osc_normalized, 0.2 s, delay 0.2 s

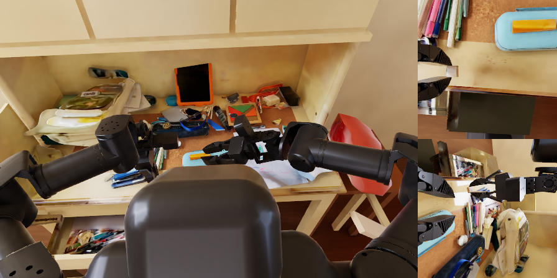R 475 -5 137, 22 88 -42, 97 -24 0, 31. L 454 182 55, -2 -11 -99, -100 -4 2, 19. Camera -65 -8 803, 68 -1 -74, -4 -100 -3

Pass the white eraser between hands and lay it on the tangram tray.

[0.000, 0.000, 0.000, 0.000, 0.000, 0.000, 0.35, 0.084, -0.297, 0.071, -0.174, 0.009, -0.161, 1.00]
